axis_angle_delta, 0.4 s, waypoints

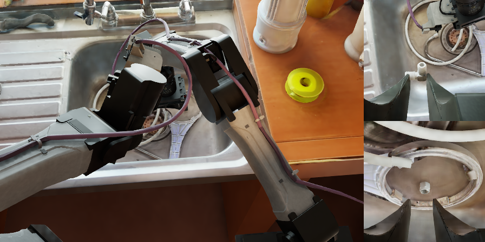R 439 -43 -170, 0 -8 -100, 100 3 0, 25. L 292 90 80, 84 3 -54, -18 -92 -34, 18. Camera -117 4 701, 50 -4 -87, -8 -100 0

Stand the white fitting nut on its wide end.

right position: 0.3 0.4 2.3; rotation: 0.61 -0.10 -0.78 8.6; gripper: 2.4
left gripper: 0.0
